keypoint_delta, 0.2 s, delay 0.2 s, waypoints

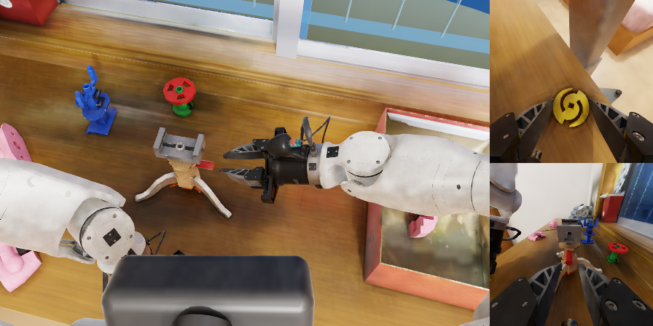R -32 742 409, -93 31 19, 19 -1 98, 30. L -131 843 165, 35 86 -36, -70 -1 -72, 58. Camera 854, -1 87 49, 100 1 0

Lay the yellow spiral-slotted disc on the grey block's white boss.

R500500501500500494501500503 L500499501528502531471501472
